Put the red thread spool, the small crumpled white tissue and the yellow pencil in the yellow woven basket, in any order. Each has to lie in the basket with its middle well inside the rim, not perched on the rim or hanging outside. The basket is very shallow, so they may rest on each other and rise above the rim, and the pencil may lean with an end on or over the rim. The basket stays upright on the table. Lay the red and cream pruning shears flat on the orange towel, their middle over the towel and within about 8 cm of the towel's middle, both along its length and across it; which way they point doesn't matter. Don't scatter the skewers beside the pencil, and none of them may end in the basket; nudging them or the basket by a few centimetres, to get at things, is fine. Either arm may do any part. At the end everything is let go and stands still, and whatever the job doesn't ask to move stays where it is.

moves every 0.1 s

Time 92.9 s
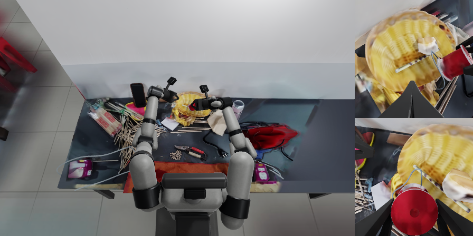C560 R522776431442569544581543539048e573741334 L498775441569569521562458434000e459731346

R502498503 L499499497
R501498503 L501499497
R501498503 L501501496
R501497504 L501502496
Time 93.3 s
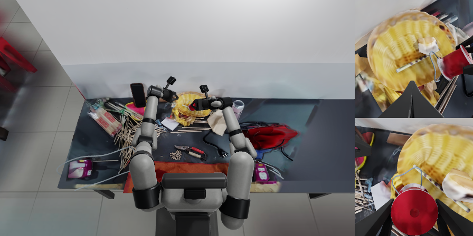C560 R522776431442569544581543539048e573741334 L498774441569569521562458434000e458730346

R501497504 L501502496
R501498503 L502502496
R501498503 L502502496
R501498503 L502501496
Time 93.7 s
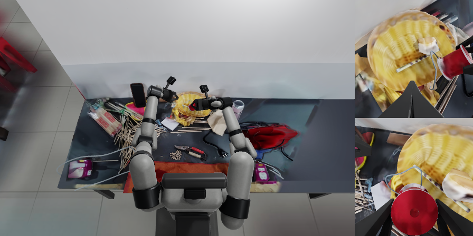C560 R522776431442569544581543539048e573741334 L498774441569569521562458434000e458730346

R501497503 L502501496
R501497503 L502501496
R501498503 L501501496
R501498503 L502501496
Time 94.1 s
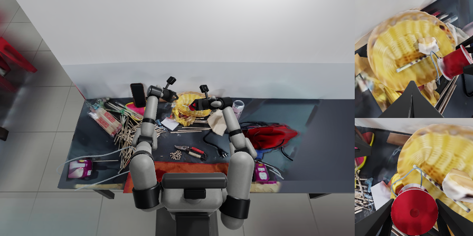C560 R522776431442569544581543539048e573741334 L498774441569569521562458434000e458730346

R501498503 L502502496
R501498503 L502501496
R501497504 L502501496
R501497503 L502501496
